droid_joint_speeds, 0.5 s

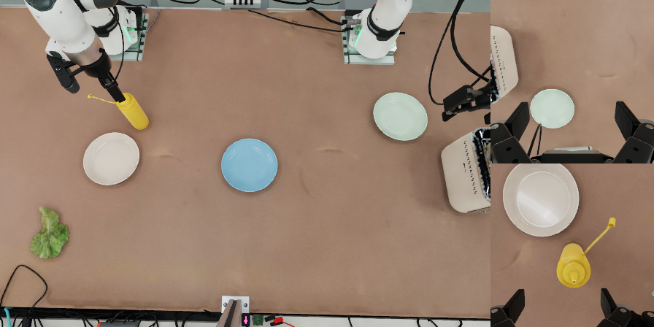R joints 7 -26 15 -150 8 125 71, 364 -373 250, 0 0 -100, -83 -56 0, 88. L joints 0 -2 -2 -97 -1 96 2, 552 498 455, 1 -2 -100, -6 -100 2, 88. Camera 861 29 1058, -32 -1 -95, -2 100 0

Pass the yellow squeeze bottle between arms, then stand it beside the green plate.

[0.01, 0.08, 0.01, -0.17, 0.01, 0.25, -0.01, 0.01, 0.00, 0.00, 0.00, 0.00, 0.00, 0.00, 0.00, 0.00]
